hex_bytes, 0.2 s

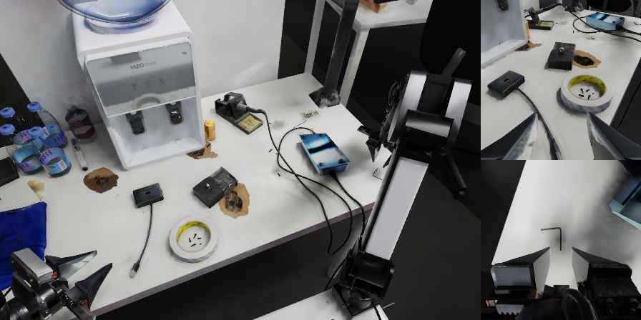R 384 664 580, 0 100 -2, -76 1 65, 26. L -260 561 247, 54 32 78, 82 -1 -57, 39. Camera 706, 0 75 66, 100 0 0

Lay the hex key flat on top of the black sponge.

80C80B84D800800800B078008008008008008008BF
